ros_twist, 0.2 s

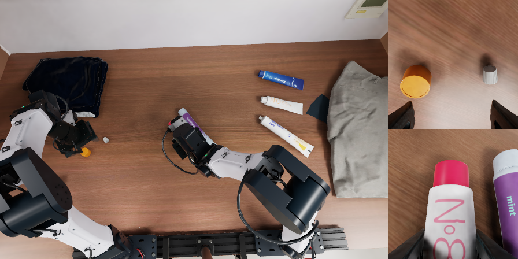R 356 67 19, 62 35 -71, 57 -82 9, 37. L 324 379 57, 3 -12 -99, 53 -84 12, 64. Camera 72 27 796, 36 -1 -93, -4 -100 -1

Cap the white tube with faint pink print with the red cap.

right_twist: {linear: {x: 0.001, y: 0.001, z: 0.002}, angular: {x: -0.01, y: -0.01, z: 0.01}}
right_gripper: {position: 0.018}
left_twist: {linear: {x: -0.001, y: 0.018, z: 0.001}, angular: {x: 0.04, y: -0.01, z: 0.03}}
left_gripper: {position: 0.064}
